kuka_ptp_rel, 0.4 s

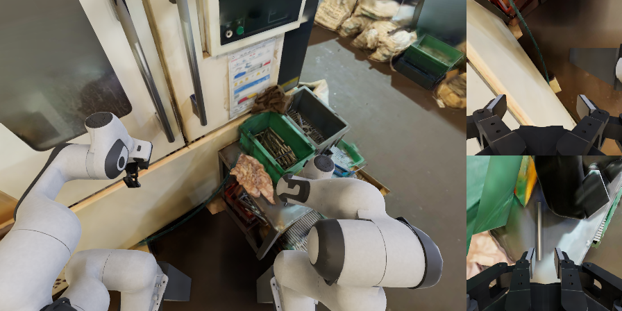R joints -9 -14 3 -168 7 160 -24, 359 -344 120, 11 1 -99, -54 -84 -7, 25. L joints -1 -41 1 -154 0 113 45, 331 304 314, 2 -1 -100, -100 0 -2, 85. Camera -84 -48 1138, 53 0 -85, 2 -100 1

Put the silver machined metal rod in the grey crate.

R: PTP_REL {A1 1.92, A2 5.53, A3 -0.27, A4 0.53, A5 4.69, A6 5.46, A7 -2.87}
R: GRIP(25.2)
